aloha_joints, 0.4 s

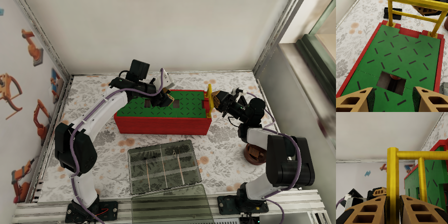R joints -5 91 36 56 -52 93, 403 -211 216, 69 72 1, -1 2 -100, 13. L joints -29 110 102 -39 35 33, 400 -22 229, 21 -78 -59, -96 -27 1, 40. Camera -102 16 879, 54 -3 -84, -5 -100 1
[-0.501, 1.925, 1.781, -0.675, 0.609, 0.577, 0.43, -0.096, 1.585, 0.635, 0.982, -0.909, 1.627, 0.14]

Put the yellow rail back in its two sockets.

[-0.501, 1.925, 1.781, -0.675, 0.609, 0.577, 0.43, -0.095, 1.617, 0.639, 0.981, -0.908, 1.623, 0.00]
